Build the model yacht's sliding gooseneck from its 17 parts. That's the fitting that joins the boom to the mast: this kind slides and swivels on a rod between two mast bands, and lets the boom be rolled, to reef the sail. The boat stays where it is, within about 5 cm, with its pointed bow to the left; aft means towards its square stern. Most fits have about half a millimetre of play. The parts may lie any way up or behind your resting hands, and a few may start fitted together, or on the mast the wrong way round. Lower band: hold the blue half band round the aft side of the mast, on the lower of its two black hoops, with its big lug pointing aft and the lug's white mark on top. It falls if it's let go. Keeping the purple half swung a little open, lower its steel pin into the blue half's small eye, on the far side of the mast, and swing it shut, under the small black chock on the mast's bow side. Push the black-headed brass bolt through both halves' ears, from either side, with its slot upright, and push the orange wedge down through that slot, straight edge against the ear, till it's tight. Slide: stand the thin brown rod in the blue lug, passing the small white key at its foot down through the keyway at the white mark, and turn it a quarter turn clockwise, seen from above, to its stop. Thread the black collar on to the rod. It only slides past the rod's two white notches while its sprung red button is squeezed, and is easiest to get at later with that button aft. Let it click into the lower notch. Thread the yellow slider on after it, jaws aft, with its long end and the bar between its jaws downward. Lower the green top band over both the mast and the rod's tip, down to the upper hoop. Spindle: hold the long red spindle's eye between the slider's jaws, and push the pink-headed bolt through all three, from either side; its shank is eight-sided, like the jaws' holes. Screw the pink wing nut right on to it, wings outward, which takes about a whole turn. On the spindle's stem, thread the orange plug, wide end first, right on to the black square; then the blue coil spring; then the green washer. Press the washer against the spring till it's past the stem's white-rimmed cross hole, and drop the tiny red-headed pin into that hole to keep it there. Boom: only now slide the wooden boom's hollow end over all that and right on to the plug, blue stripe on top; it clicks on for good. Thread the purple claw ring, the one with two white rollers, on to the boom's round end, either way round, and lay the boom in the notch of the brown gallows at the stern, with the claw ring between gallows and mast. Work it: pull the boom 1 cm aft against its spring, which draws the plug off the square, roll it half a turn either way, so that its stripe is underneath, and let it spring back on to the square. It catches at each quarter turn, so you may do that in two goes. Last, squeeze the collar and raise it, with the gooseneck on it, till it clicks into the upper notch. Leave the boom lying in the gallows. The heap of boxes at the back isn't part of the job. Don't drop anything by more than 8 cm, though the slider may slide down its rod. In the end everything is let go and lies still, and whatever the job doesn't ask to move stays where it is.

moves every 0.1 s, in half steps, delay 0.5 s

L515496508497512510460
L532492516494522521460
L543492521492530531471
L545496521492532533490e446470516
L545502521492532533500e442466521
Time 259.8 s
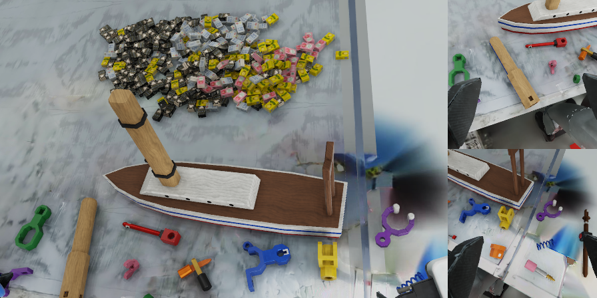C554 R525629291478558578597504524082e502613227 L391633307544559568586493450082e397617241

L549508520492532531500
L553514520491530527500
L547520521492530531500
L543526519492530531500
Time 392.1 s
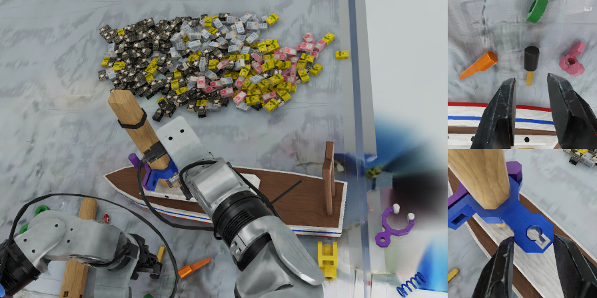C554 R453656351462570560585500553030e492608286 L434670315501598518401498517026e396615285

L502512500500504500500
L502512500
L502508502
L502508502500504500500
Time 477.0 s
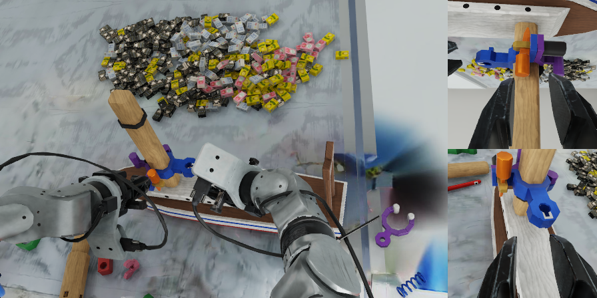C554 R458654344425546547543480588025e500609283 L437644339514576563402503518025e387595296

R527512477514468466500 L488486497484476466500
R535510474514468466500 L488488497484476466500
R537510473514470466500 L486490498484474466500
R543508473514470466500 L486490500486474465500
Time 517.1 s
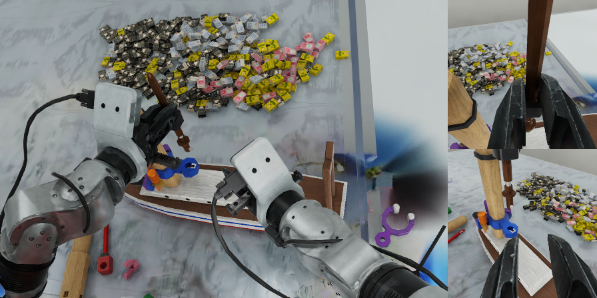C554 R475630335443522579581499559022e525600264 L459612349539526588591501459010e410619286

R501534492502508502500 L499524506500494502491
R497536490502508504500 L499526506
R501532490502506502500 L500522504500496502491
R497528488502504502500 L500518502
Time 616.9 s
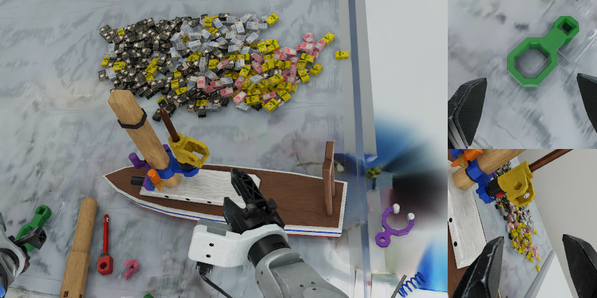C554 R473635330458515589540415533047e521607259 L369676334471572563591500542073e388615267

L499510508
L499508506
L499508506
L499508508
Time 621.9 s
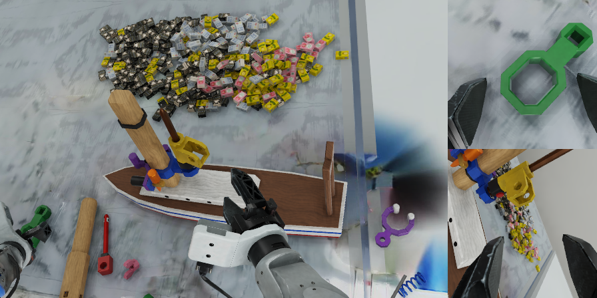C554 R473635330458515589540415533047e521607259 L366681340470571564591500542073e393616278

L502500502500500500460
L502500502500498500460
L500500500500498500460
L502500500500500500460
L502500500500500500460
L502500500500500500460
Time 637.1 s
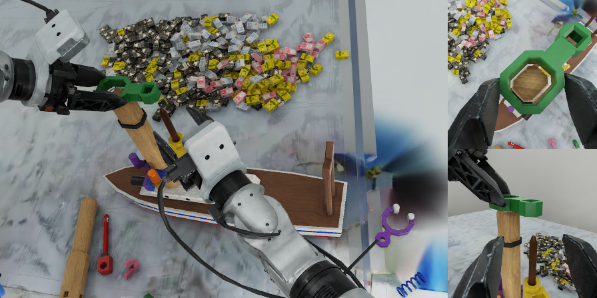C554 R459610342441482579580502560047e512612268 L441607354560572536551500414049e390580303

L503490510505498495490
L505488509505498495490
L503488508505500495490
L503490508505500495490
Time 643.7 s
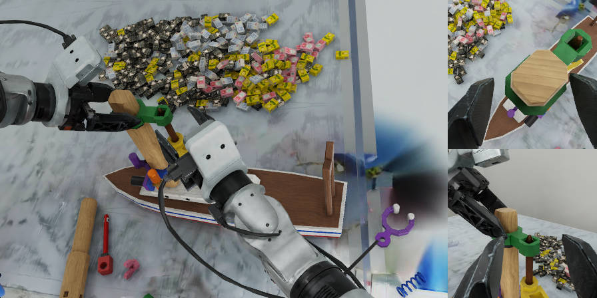C554 R461610343445482581582503557045e512613267 L441618355560570537551501414061e390586301

R575514505482538522500 L473506475497478492500
R572518500480538522500 L475508475497476492500
R572522496480538522500 L475510477497476494500
R572528492480536522500 L479510478497476494500
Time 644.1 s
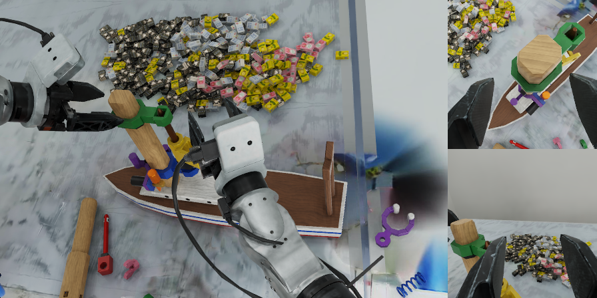C554 R473610346468483593592518535043e512614263 L436614353559570539554501416061e386584298

R571530488480536522500 L478514480495476495500
R571534484479536523500 L480516480494476497500
R568536480479536523500 L480518482494476497500
R566540476479534523500 L480522480492476499500
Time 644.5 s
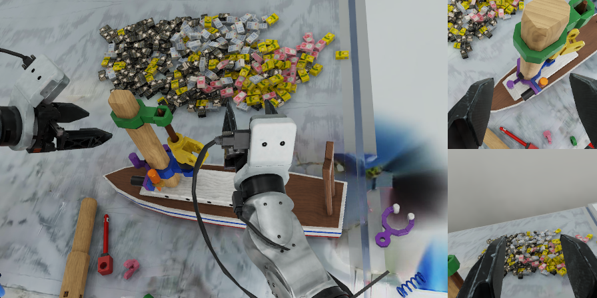C554 R486612347493491599594534510043e511615260 L431617348555570545565497424061e381587293

R563542472477534523500 L482526480492476499500
R559544467477534523500 L484524484492476499500
R556546465477534523500 L486528484492476497500
R552548460477532523500 L486532484490476497500
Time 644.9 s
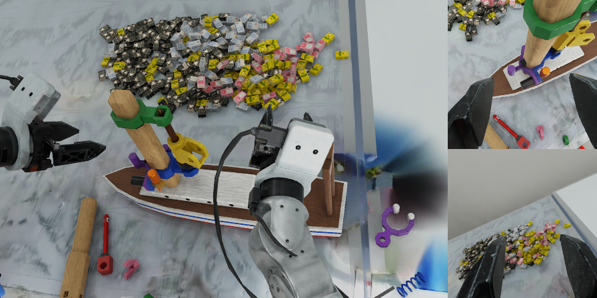C554 R498618345516503599588546485043e510616257 L427621345549571551576494435061e379589288

R551550458475532523500 L486534482490476499500
R545552454475532525500 L486534484488478501500
R543552453475530525500 L486538484488478501500e509532489
R538554449473530525500 L486542484486478502500e511534491
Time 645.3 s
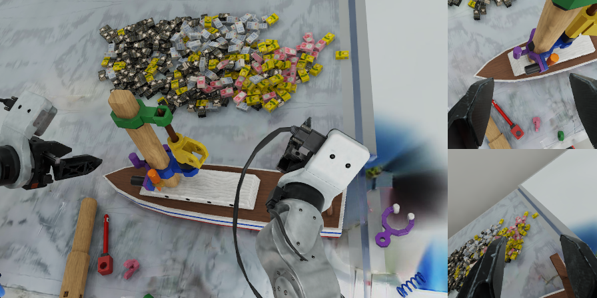C554 R510624341535519592575554461043e509617254 L423626342540574553585492448061e378592285

R534554446473530523500 L482546482484476502500
R528556444473530525500 L478544484484478504500
R525556441473528525500 L484548482482478504500
R521556439471528526500 L484554482480478504500
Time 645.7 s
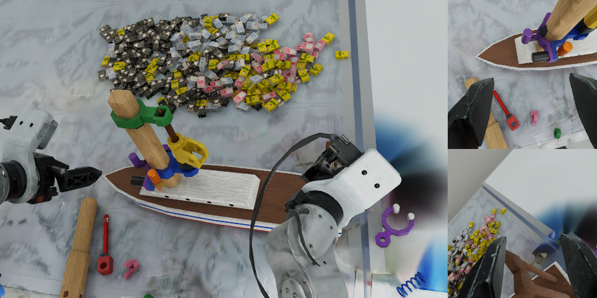C554 R519633334548537579556556439043e507618251 L420632340532577554591490460061e378595282

R517556438471526526500 L486556480480478504500
R511556436471526526500 L483558478480478504500e519534494
R508556433469526526500 L483558478480480504500e521536493
R502556433469526528500 L482558480479482507500
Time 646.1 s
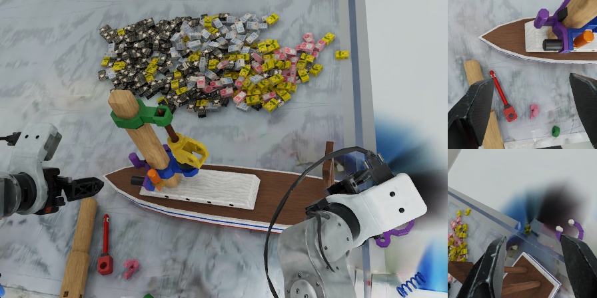C554 R525642325554556562534553422043e506618250 L417638338524582552596489474061e380600281

R500554432469526528500 L472558485481482510500
R496554432467524530500 L478562482479482511500
R492552432467524528500 L482562480479482509500
R492536453478514519500 L486542486485488506500
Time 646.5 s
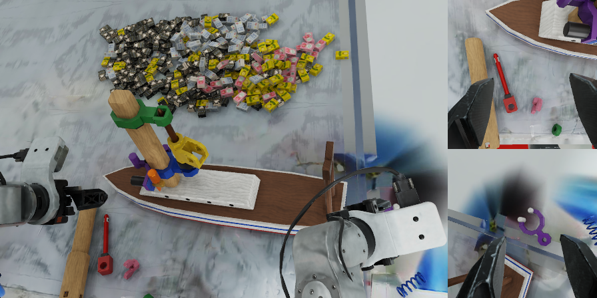C554 R528650315553573543513544411043e505619248 L416647335516587546598488487061e382604281

R489530459480512518500 L486540486487490506500e520520498
R491526459482512516500 L488538485487492506500e522520499
R489530455480512518500 L488540485487492506500
R490522469485508512500 L482526488491494507500
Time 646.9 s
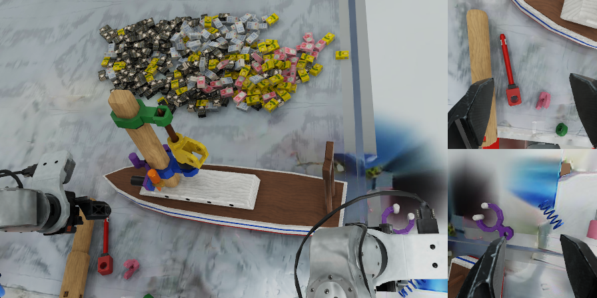C554 R528658305545587522491529405043e504619248 L412656333508592538600492499061e386609281

R493520471485506512500 L493524491493496505500
R491518473487504510500 L497522490492496503500
R491516477489504509500 L497524490492496503500
R493512479489504507500 L497522488492498503500
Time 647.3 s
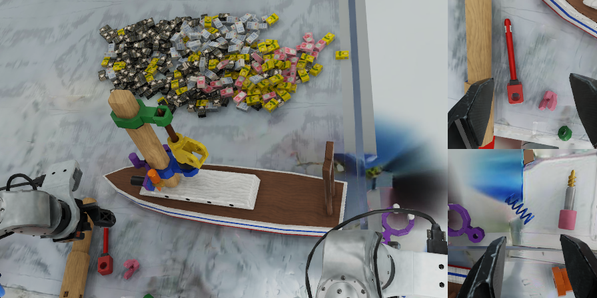C554 R527663299536593509480517404043e503619248 L411663332504595531600494507061e389612281

R493512479489504507500 L499518490494500503500
R494510483491502507500 L499516490494500503500
R492510485493502507500 L499516492
R492512485493500505500 L499516492494498501500
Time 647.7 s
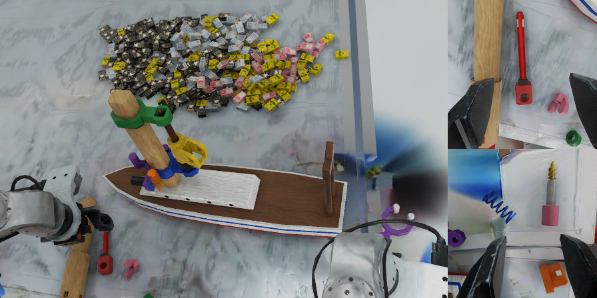C554 R525665295529596502474510404043e503619248 L409666331500596527599497511061e391612282

R494510485493500505500 L501514492
R497508488494500503500 L503512492
R497506490 L503508492
R497504492 L503506492
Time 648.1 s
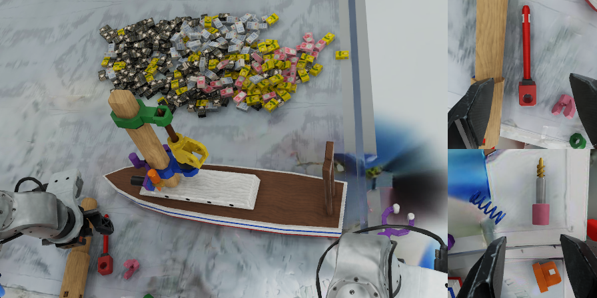C554 R525667293525597497470505405043e503619248 L408669331498597525599499513061e392613283

R497504492 L503504494
R499504494 L503504494
R499502494 L503504492
R499502492 L503504492
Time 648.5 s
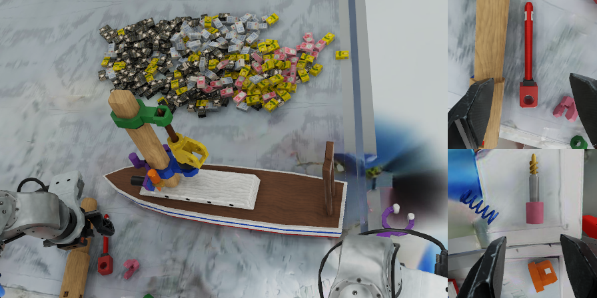C554 R524668292523597495469503405043e503619248 L408670331498597523599499514061e392613283

R499504492 L503504494
R499504494 L503504494
R499504492 L503506492
R499504492 L503504492
R499502492 L503504494
R499502492 L503504492
R497504492 L503506492
R497504494 L503504494
R499502494 L503504492
R499502492 L503504492
R499502492 L503504494
R499502494 L503504494
R499502494 L503506492
R499502494 L503504492
R499502494 L503504492
R499502494 L503504492
R499502494 L503504494
R499502494 L503504494
R500502496 L503504492
L503504492
L503504494
R502504496 L503504494
R504508496498498498500 L503504494
R505512495 L503506492
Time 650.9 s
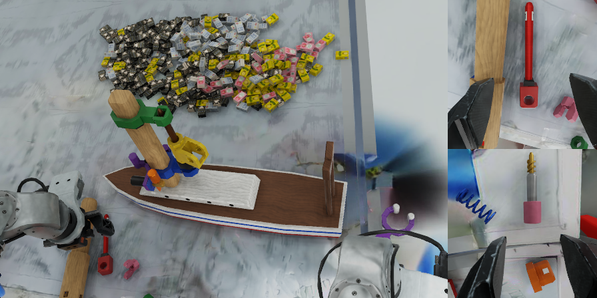C554 R524668291523597494469501405043e503619248 L407670331497597523599499514061e392613283

R505514495498496498500 L503506492
R505514495 L503504494
R505512495 L503504492
R505514493498498498500 L503506492
R505512493 L503504492
R505514495 L503504492
R505514495 L503504492
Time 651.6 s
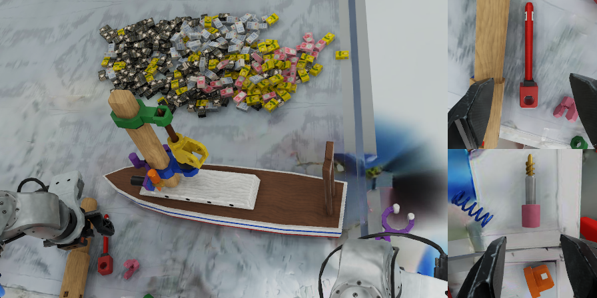C554 R524669291523597494470501404043e503619248 L407670331498597523599499514061e392613283

R505514495 L503504494
R506512497498498500500 L503504494
R506512497 L503504492
R504510500 L503504492
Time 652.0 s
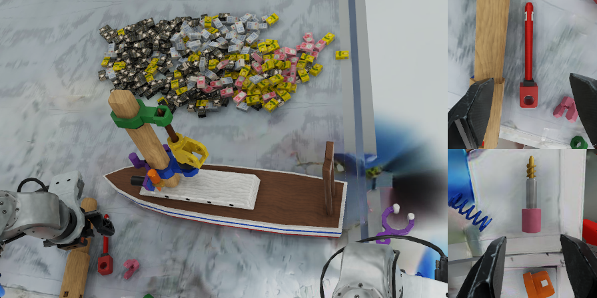C554 R525671290524597494471501404043e503619248 L408670331498597523599499514061e392613283

R502510502 L503504492
R502510502 L503504492
R504512502 L503506494
R504512500 L501504494
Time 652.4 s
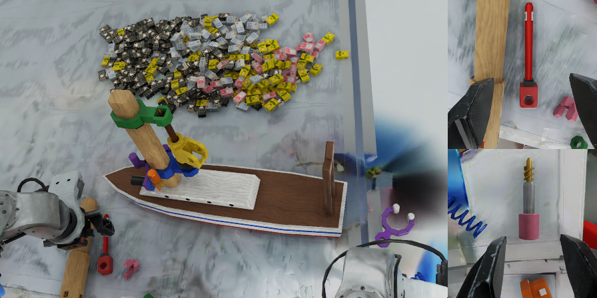C554 R526673289524597493472500404043e503619248 L408670331498597523599499514061e392613283

R502510500 L502504496
R502510502 L504502496
R502512502 L502502496
R502514500 L502502496
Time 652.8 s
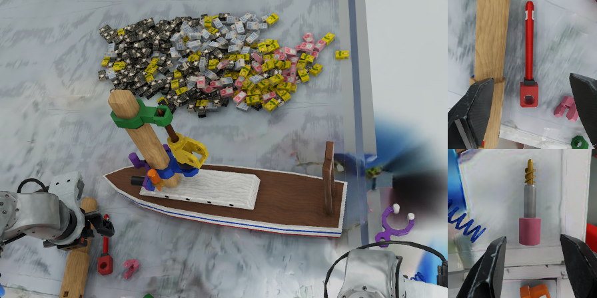C554 R526675289524597493473500404043e503619248 L407670330497597523599499514061e392613283

R502514500502500500500 L502502496
R500510500 L502502496
R498506502 L502502496
L502502496
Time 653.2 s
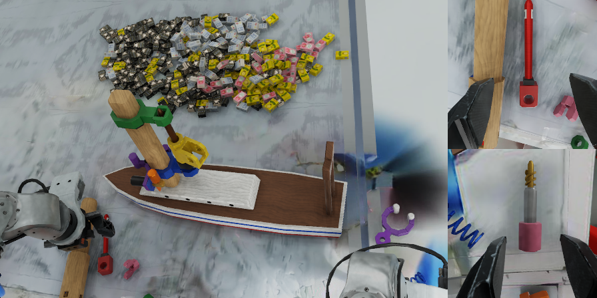C554 R527677289525597493473500404043e503619249 L408670330498597523599499514061e392613283

L502502496
L502502496
hold
hold
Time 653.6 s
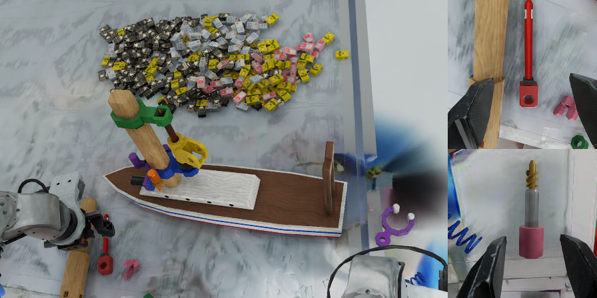C554 R527679289525597494473501404043e503619249 L408670330498597523599499514061e392613283

R500500500500500500460
R500500500500500500460
R500500500500500500470
R500500500500500500482
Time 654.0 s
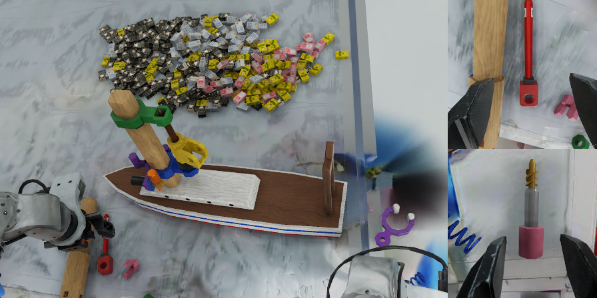C554 R527679289525597494473501404043e503619249 L408671330497597522599500513061e392613283

R500500500500500500482
R500500500500500500482
hold
hold
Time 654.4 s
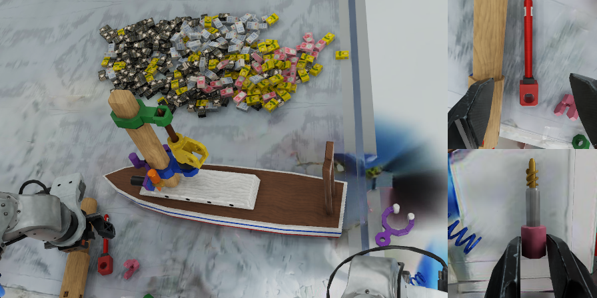C554 R527679289525597494473501404019e503619249 L408671330497597522599500513061e392613283

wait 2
R500492500 L500500500500500500472
R500486500 L500500500500500500472
R502480502 L500500500500500500482
R502486498
R502488498
R500490498
R502488498
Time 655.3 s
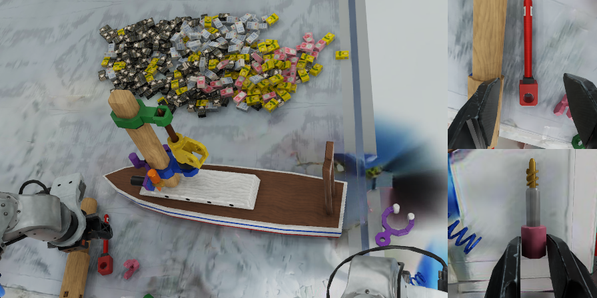C554 R527678289525597494473501404019e503619249 L408671330497597522599500513043e392613283

R502488496
R502486498
R502490498
R502494498
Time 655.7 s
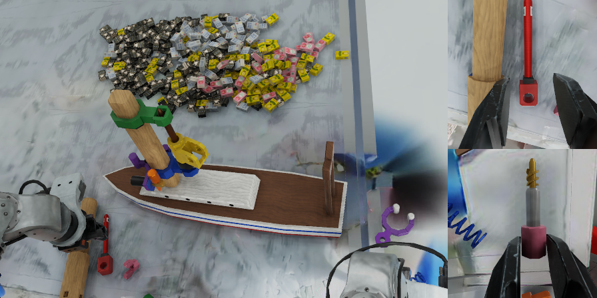C554 R527676290525597494473501404019e503619248 L408671330497597522599500513033e392613283

hold
hold
hold
hold
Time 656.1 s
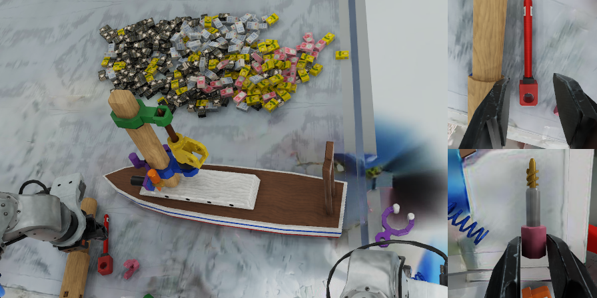C554 R527674290525597494473501404019e503619248 L408671330497597522599500513033e392613283

hold
hold
hold
L498504500
L498508502
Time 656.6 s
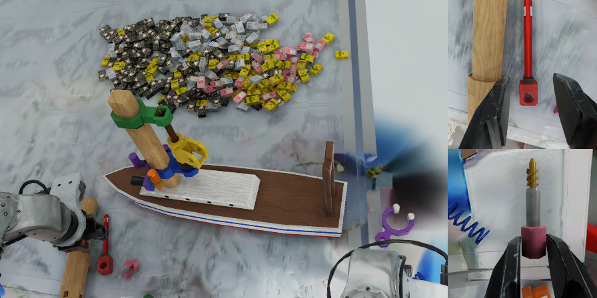C554 R527674290525597494473501404019e504619248 L408671330497597522599500513033e392613283

L498512502
L496514502
L498514504
L498514504498498502500
L498514502
L500512502
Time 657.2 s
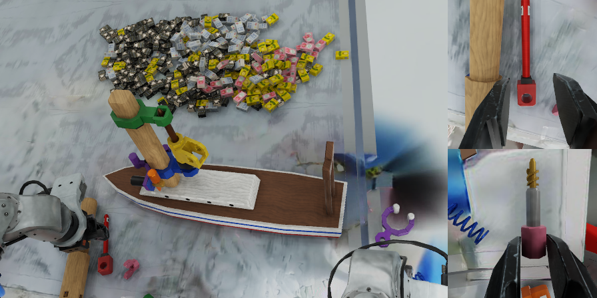C554 R527674289525597494473501404019e504619248 L408671330498597522599499513033e392613283

L498512502
L500512504
L498514504
L500514504
